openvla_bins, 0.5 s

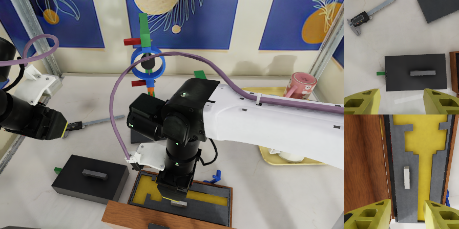R 7 159 485, -8 71 70, 25 -67 70, 30. L -272 29 486, 13 30 94, 96 19 -20, 42. Camera 606, -1 -70 -71

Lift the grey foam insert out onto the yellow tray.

129 132 132 130 128 125 81 128 128 128 128 128 128 116
